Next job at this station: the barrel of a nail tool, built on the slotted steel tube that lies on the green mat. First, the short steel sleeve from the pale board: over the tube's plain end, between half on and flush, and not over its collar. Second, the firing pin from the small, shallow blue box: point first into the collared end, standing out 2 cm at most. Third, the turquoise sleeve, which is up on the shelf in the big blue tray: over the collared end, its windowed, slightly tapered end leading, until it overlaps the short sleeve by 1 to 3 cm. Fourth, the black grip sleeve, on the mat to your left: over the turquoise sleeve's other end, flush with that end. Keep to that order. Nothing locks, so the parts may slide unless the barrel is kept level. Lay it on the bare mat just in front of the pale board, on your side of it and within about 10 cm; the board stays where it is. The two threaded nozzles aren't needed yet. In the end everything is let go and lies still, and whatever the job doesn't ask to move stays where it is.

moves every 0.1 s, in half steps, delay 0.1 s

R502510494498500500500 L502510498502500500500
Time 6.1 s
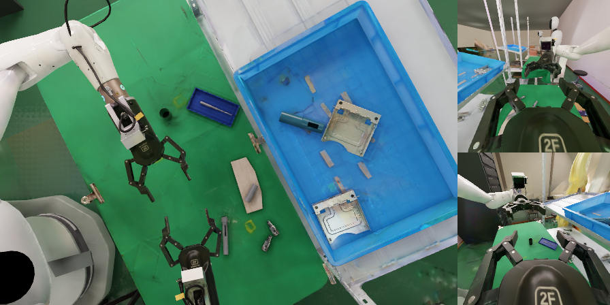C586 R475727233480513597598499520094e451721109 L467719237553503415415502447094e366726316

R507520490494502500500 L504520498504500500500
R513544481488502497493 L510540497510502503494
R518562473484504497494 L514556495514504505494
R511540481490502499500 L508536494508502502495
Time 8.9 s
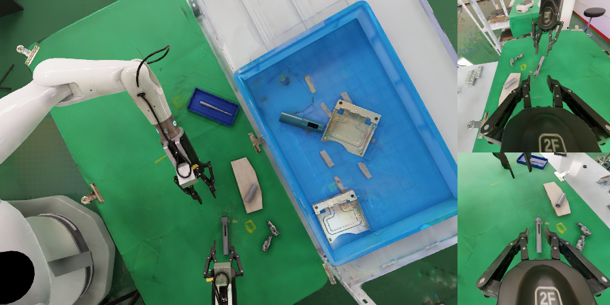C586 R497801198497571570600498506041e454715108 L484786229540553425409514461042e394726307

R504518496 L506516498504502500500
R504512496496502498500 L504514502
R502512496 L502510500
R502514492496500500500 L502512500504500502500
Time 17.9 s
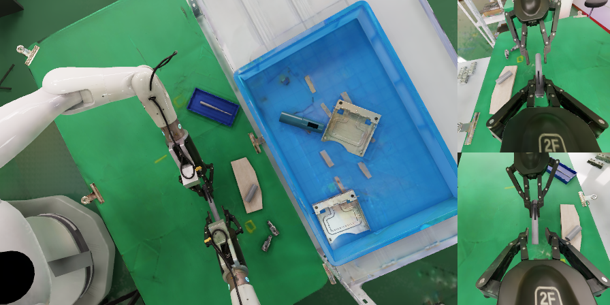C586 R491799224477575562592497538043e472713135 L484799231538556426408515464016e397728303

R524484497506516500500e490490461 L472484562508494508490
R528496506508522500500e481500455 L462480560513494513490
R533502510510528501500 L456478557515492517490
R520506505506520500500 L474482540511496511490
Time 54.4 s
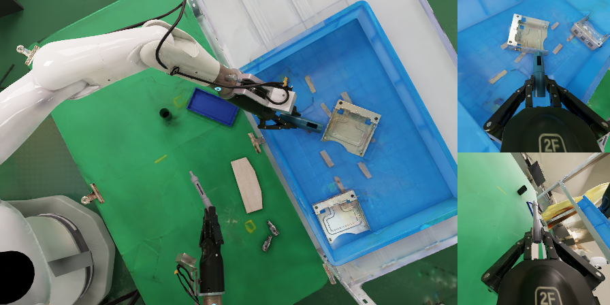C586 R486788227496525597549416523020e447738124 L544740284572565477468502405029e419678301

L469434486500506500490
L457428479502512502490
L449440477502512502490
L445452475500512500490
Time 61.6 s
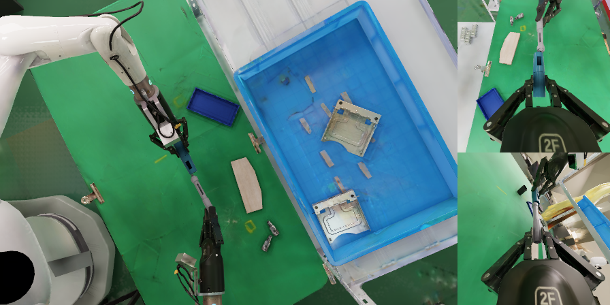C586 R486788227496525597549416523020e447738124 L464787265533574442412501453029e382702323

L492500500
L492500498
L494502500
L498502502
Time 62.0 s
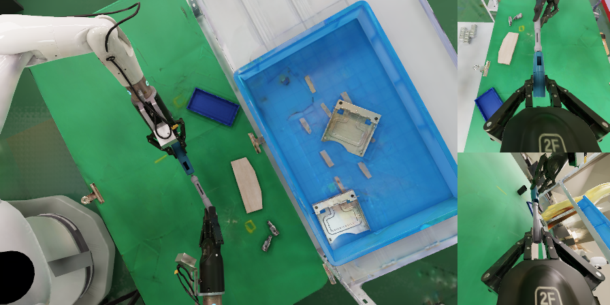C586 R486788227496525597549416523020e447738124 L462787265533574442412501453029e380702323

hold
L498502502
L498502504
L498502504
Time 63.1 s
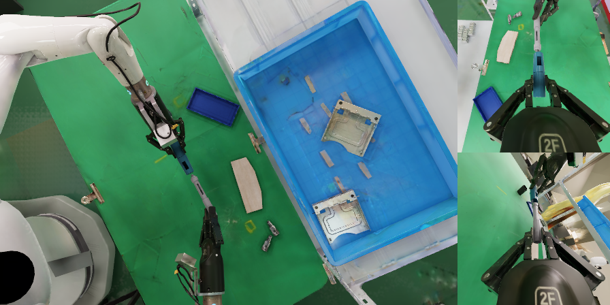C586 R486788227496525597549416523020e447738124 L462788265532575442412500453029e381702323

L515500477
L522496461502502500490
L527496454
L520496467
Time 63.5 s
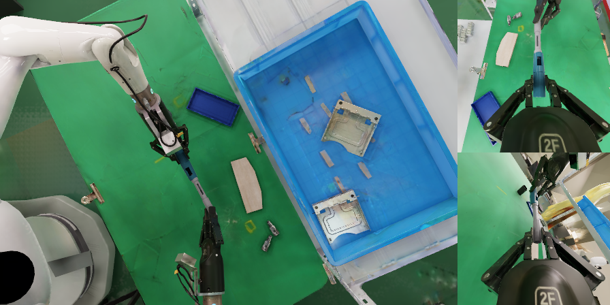C586 R486788227496525597549416523020e447738124 L465788259531576443412500452029e384702322

L516498475
L518498473
L518494469
L513498477
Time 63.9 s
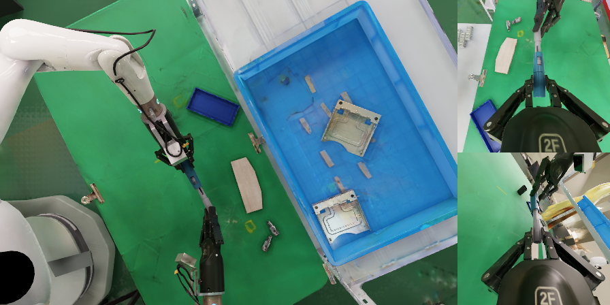C586 R486788227496525597549416523020e447738124 L468787253531576442412500452029e388702321

L511498481
L511498485502502500490
L511496487
L509496487
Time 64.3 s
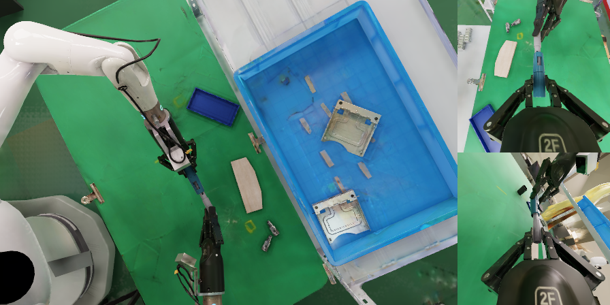C586 R486788227496525597549416523020e447738124 L470787249530576443412500453029e391702320

L509498487
L509498487
L506496492
L502498496
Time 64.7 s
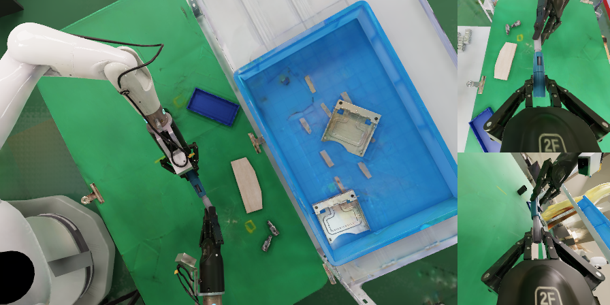C586 R486788227496525597549416523020e447738124 L472787247530576443412500453029e392702319

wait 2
L504498494
L509496489502500498490
L509496490
L507498490
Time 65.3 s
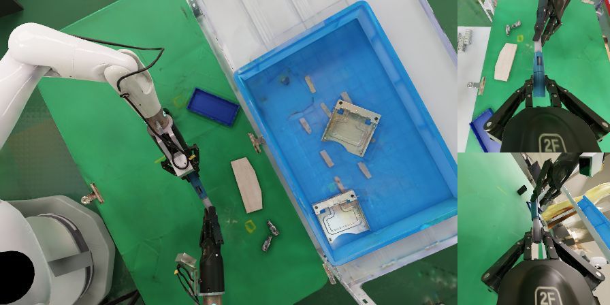C586 R486788227496525597549416523020e447738124 L472787246531577443412501453029e393702319

L507500488
L509498485
L507498490
L507498490
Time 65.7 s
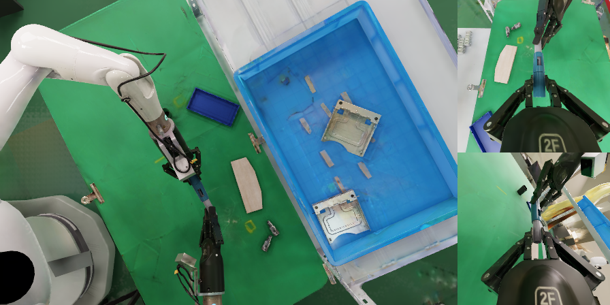C586 R486788227496525597549416523020e447738124 L474787244531577444412501453029e394702318

L507498488
L509498485498500498490
L509500487
L507502486
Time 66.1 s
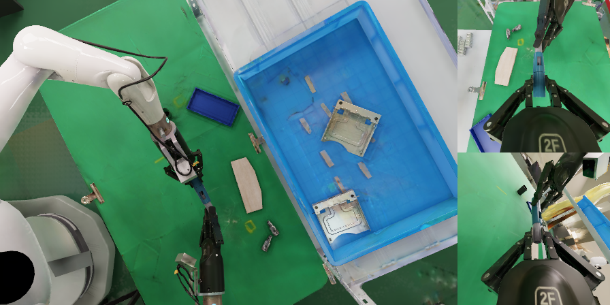C586 R486788227496525597549416523020e447738124 L475787242532576443412501453029e395702317

L507500484
L507502484
L505500488
L500500494
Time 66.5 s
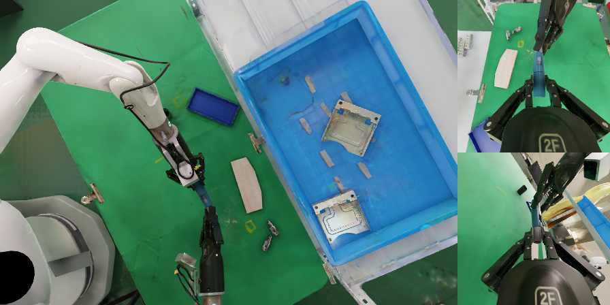C586 R486788227497525597549416523020e447738124 L476788240532576443412501453029e397703317

L500498494
L500498494
L500498494
L500498494
L500498494
L500500500
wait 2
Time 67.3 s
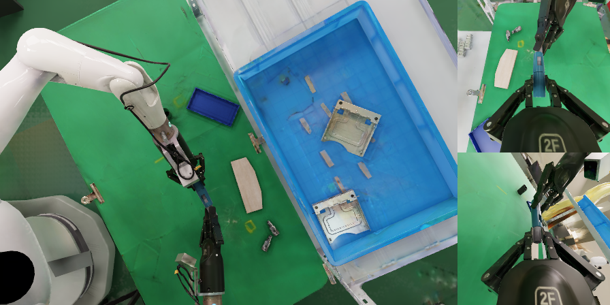C586 R486788227497525597549416524020e447738124 L477788240532576443412502453029e397703316

hold
L500500500500500500524
L500500500500500500524
L500500500500500500521
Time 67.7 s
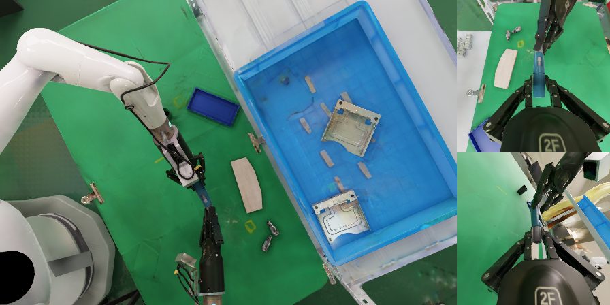C586 R486788227496525597549416523020e447738124 L477788240532576443412501453039e397703316

L500500500500500500505
L498496506504500502500
L495494512508500504500
L491486523518504505500
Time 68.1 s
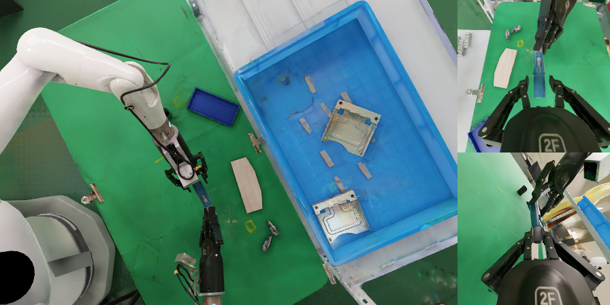C586 R486788227496525597549416523020e447738124 L476787240531577444412501452052e398701316

L482484531526506508500
L479482543531508510500
L473486552535510512500
L472494562535510512500
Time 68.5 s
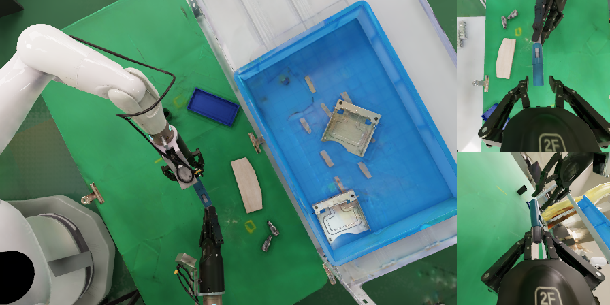C586 R486788227496525597549416523020e447738124 L472784247523588458410503456052e404691314

L470502568533508512500
L479502551524504507500
L481504549522504507500
L472510562525506510500
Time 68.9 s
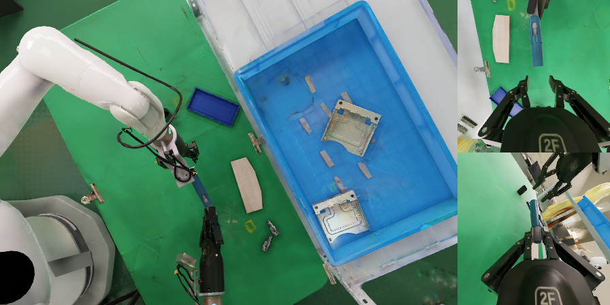C586 R486788227496525597549416523020e447738124 L466785258514596476408504462052e411682309

L474510561524504507500
L476510561524504507500
L472512566525506510500e517466477
L474508561523504509500e517464477
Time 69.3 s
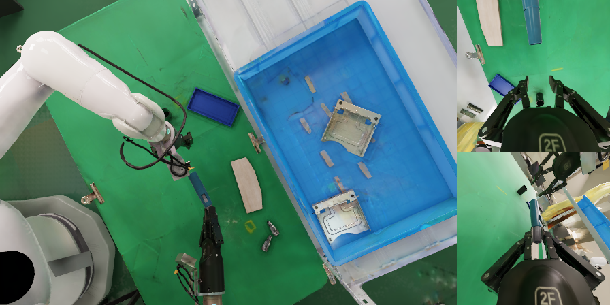C586 R486788227496525597549416523020e447738124 L460788270507599492406504466052e414678306

L476506559524504507500
L472510562525504510500
L474510561523506509500
L477512557526506508500e522484469
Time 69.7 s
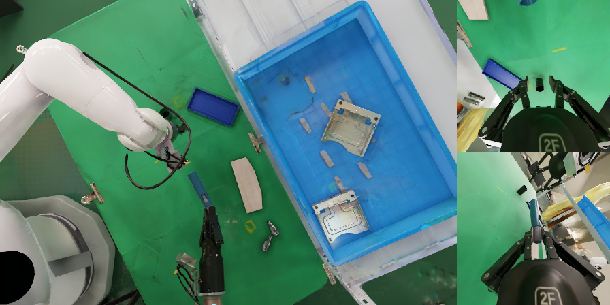C586 R486788227496525597549416523020e447738124 L454790282500600509404503470052e418674301

L477518557526504508500e524488465
L481516549522506507500
L490508529514502505500
L491512523512502505500
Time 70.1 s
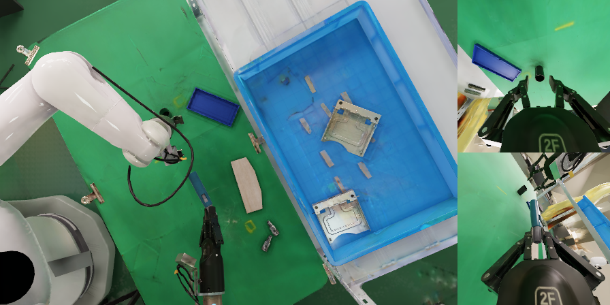C586 R486788227496525597549416523020e447738124 L450794291495597525403502474052e422673295

L490514525512502505500
L489514523512502505500
L493512520510502503500e511502483
L495510518508502502500e507510490
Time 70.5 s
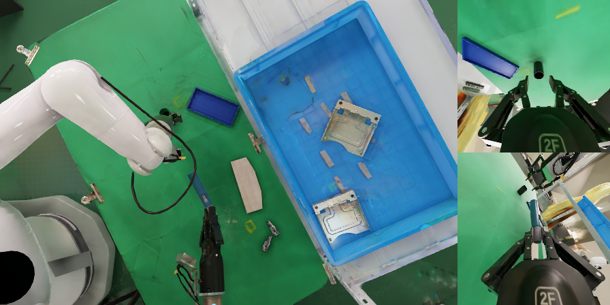C586 R486788227496525597549416523020e447738124 L448797295493595532403501476052e425675292

L497504512
L500506508506500500500
L499508510506500500500
L495512510506500502500
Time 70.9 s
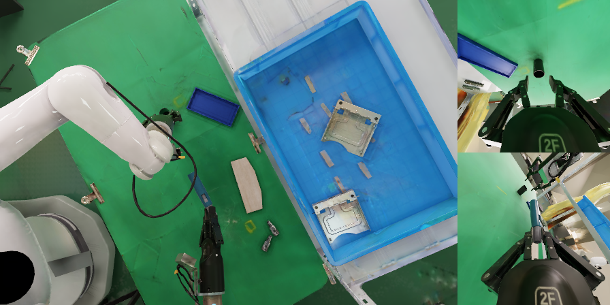C586 R486788227496525597549416523020e447738124 L447798298492593536403500477052e426680291

L499508510
L498506504
L504498504
L502498504
